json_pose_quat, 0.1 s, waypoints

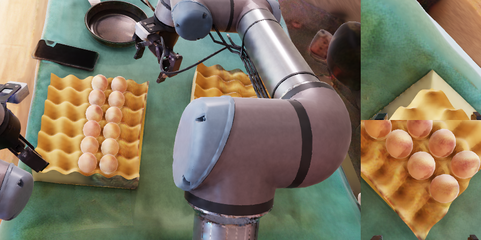R 757 -139 133, -4 18 -98, 82 57 7, 88. L 504 129 130, 16 -33 -93, 77 63 -9, 87. Camera 18 3 909, 58 -21 -79, -12 -98 17
{"right": {"position": [0.757, -0.139, 0.133], "rotation": [0.062, -0.456, -0.885, -0.071], "gripper": 0.088}, "left": {"position": [0.504, 0.129, 0.130], "rotation": [0.147, 0.413, 0.891, -0.119], "gripper": 0.087}}

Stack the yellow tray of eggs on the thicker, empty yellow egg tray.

{"right": {"position": [0.757, -0.138, 0.119], "rotation": [0.062, -0.458, -0.884, -0.069]}, "left": {"position": [0.505, 0.129, 0.115], "rotation": [0.146, 0.412, 0.891, -0.118]}}
